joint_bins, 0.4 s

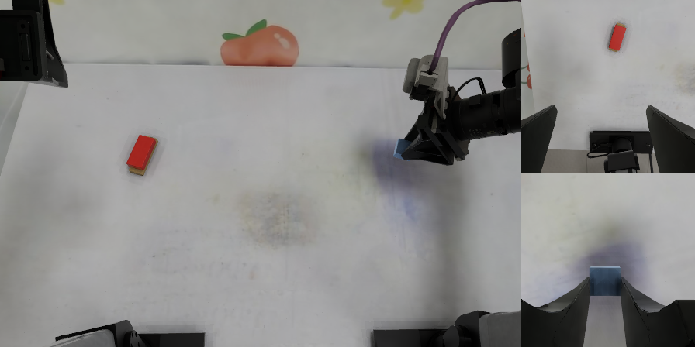R joints -11 98 64 -52 -43 -78, 312 -200 79, 18 66 -73, 94 -34 -7, 28. L joints 12 85 111 -87 6 11, 276 277 326, 50 1 -86, -1 -100 -1, 87. Camera 59 48 614, 36 -1 -93, -1 -100 1

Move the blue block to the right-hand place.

116 141 124 133 127 110 0 128 128 128 128 128 128 255
